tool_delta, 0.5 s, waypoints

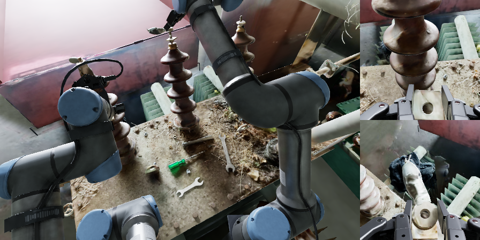R -56 378 816, -62 77 12, 41 20 89, 34. L -267 500 434, -22 77 60, 94 0 34, 36. Camera 903, -2 78 63, 100 2 0

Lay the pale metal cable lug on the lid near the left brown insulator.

R516497486496500502467 L500500500500500500464
